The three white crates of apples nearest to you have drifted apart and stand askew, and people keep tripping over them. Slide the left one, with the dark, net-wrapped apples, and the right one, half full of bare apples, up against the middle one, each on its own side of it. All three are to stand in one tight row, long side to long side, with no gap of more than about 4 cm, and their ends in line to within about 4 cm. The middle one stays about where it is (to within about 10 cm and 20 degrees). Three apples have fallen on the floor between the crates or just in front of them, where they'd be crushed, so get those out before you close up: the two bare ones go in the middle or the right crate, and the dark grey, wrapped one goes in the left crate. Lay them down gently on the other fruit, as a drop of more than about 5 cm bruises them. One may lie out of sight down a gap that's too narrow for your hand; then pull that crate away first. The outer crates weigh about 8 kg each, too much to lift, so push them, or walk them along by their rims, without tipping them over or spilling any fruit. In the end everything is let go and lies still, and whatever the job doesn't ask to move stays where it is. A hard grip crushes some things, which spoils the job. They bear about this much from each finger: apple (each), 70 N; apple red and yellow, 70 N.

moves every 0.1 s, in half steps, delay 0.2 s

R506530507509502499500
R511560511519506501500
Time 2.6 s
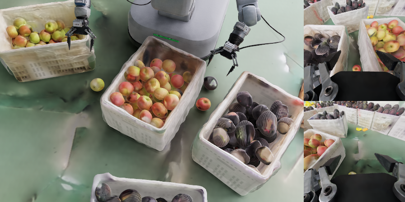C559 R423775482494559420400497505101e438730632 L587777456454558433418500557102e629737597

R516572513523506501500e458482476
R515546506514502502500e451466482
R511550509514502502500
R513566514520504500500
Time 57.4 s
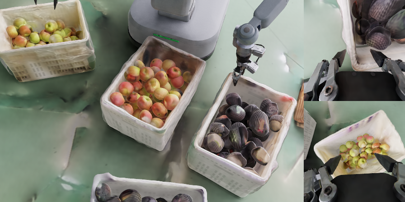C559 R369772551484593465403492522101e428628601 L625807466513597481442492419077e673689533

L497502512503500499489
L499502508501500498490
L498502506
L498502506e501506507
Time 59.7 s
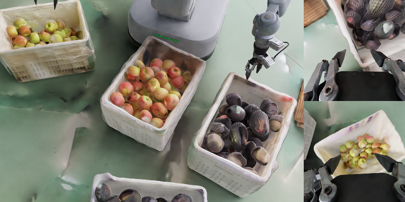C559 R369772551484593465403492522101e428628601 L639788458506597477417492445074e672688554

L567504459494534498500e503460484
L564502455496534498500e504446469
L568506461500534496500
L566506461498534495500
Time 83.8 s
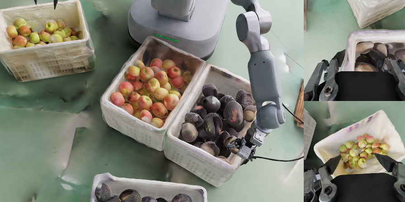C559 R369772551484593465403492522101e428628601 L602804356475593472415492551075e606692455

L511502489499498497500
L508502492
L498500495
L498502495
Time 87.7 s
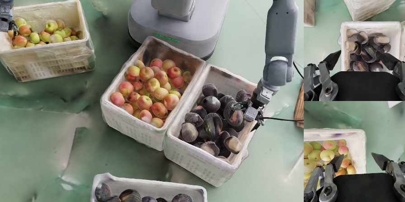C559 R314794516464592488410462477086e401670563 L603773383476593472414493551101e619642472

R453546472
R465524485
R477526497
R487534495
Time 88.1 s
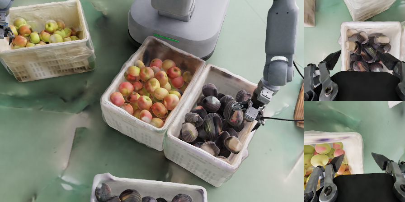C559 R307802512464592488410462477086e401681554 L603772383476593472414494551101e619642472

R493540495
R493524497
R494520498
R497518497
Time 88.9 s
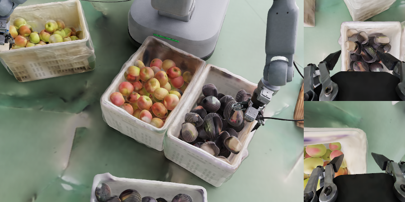C559 R305811511463592488411461478086e403693550 L603772383476593472414494551101e618642472

R499512497 Le490496498
R499512497
R501508498
hold
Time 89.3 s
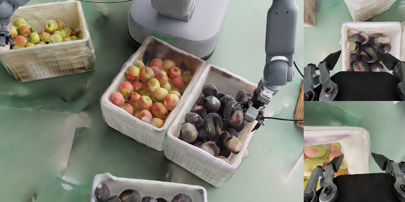C559 R305814511463592488411461478086e403696549 L604772383477593471414494551101e618642472

R500498496
hold
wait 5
R520502504
R541502506503498499500
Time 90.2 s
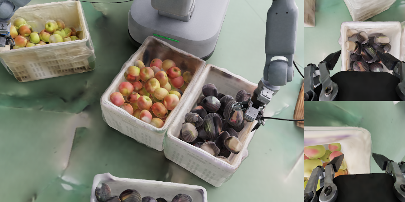C559 R305814511463592488411461478086e403695549 L603772383476593472414494551101e617642472

R552510507502498494500
R547516502501500492500
R536516507503500493500
R544522508505498489500
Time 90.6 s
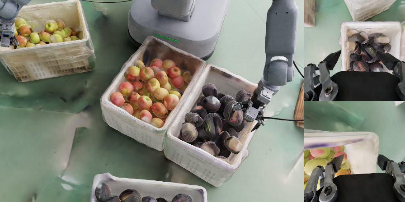C559 R310814511463592487411461477086e402689551 L603772383476593472414494551101e617642472

R549526508505498489500
R550530510504500486500
R554532510504498486495
R570538510505498483506
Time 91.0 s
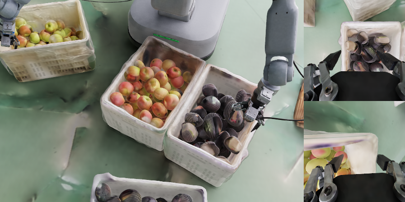C559 R310813510463592488411461477087e402687551 L603772383476593472414494551101e617642472

R574538510506498481500e502492496
R572532504505496483500
R589540509507496477500e502484496
R590538508507494479500e502482496
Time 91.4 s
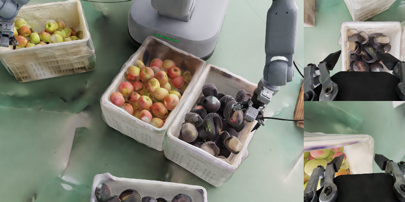C559 R311812509463592487411461476084e402687550 L603772383476593472414494551101e617642472

R581534504508494482500
R623548506512492472500e502472496
R594532492505494478500
R605538499508492475500e503480493
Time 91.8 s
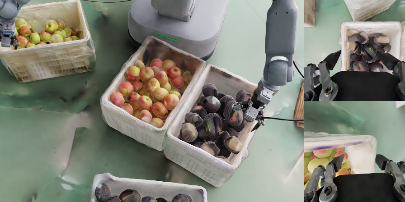C559 R313811507465593487411463474085e402686550 L603772383476593472414494551101e617642472

R592530493507492479500e504484491
R595530497507494479500
R500500500500500500500
R500500500500500500500
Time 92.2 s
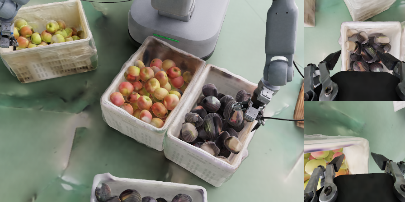C559 R316811507468594489410466472084e403686549 L603772383476593472414494551101e617642472

R489504521
R507508509
R495502507500500500514
hold
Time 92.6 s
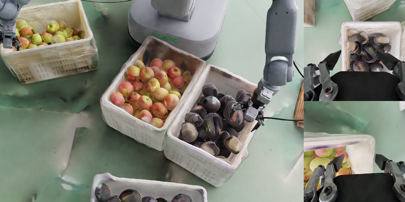C559 R316812507468594489410466472083e403685549 L603772383476593472414494551101e617642472

R499500502500500500496
R499500502500500500489
R499500502500500500490
hold
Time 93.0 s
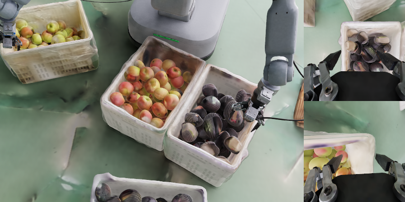C559 R316812507468594488410466472086e403686549 L603772383476593472414494551101e617642472

hold
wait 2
R503510512
R507518518501500498500
R522520516502500494500
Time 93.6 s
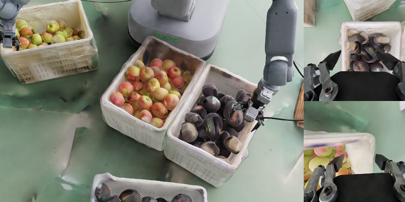C559 R316812508468594488410466472083e402686549 L603772383476593472414494551101e617642472

R534518506503500493500
R541520506504500491500
R548524509503498488500
R558528511504498486500
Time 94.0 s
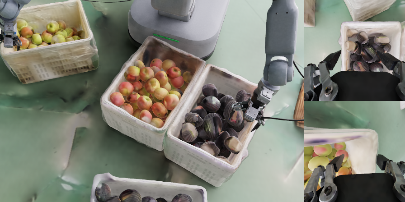C559 R316813509468594488410466472084e402685550 L603772383476593472414494551101e617642472

R557528509504498486500
R579538509505498483500e500488500
R564532507504498484500
R595542505507498479500e501484498
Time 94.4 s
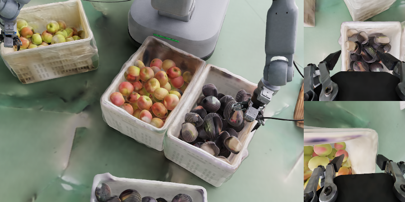C559 R313812509466593488411464472084e402685551 L603772383476593472414494551101e617642472

R574528501505496483500
R601538501507496477500e502480494
R590532497506496481500e502484494
R594532498508494482500e502480496
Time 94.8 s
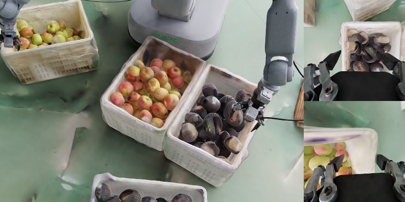C559 R317813508470595488410467472084e402685550 L603772383476593472414494551101e617642472

R588528492505494483500
R593534507509494480500e502486496
R583526494506494481500
R622538493509492473500e502478494
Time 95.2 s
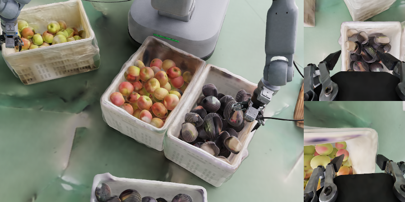C559 R316811507468594488411466471084e402683550 L603772383476593472414494551101e617642472

R595526479504492480500
R589530494507492479500e503490493
R595530490505492478500e504488491
R590526488504492480500
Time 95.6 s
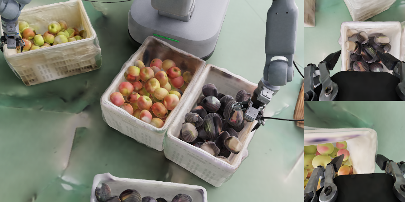C559 R322812506473596490410471468084e402683550 L603772383476593472414494551101e617642472

R628536485507490473500e504480491
R610528481506490476500e505482489
R647542475507488468500e505476487
R605526473503490477500
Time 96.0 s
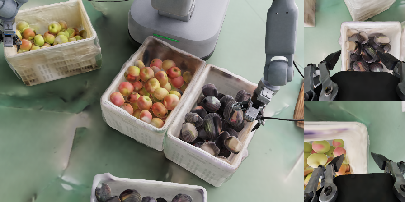C559 R323811507474596491410473467084e402683550 L603772383476593472414494551101e617642472

R500500500500500500500
R500500500500500500500
R534516497502498490500
R519512495500498494500
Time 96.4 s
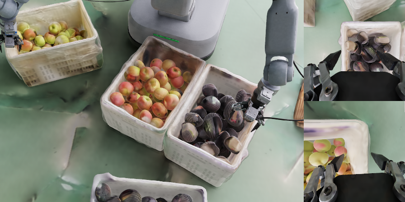C559 R322810507473596491410472467083e403682549 L603772383476593472414494551101e617642472

R499502502e500502500
hold
hold
hold
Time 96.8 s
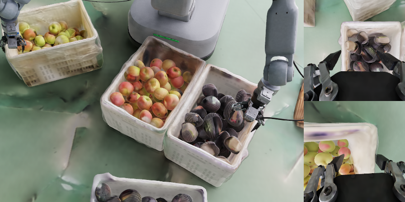C559 R325812506476597491409475466083e403682549 L603772383476593472414494551101e617642472

hold
R508508497498498499500
R519516486496496498500
R532518492498498495500
R544520499501498492500
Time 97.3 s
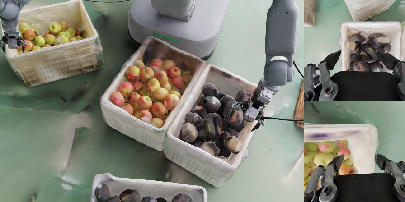C559 R325812506476596490410473465083e403682549 L603772383476593472414494551101e617642472

R549520503502498490500
R553522507503498488500
R566526508504498484500
R571528506505498483500e498492504
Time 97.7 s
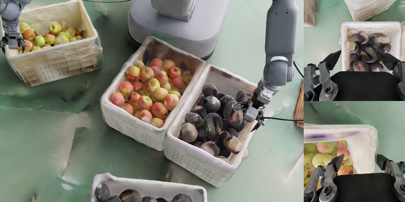C559 R324812505474596489410472466084e403682550 L603772383476593472414494551101e617642472

R568526503503498484500
R600538505505496478500e500488506
R574526501504496484500
R571530511505496483500
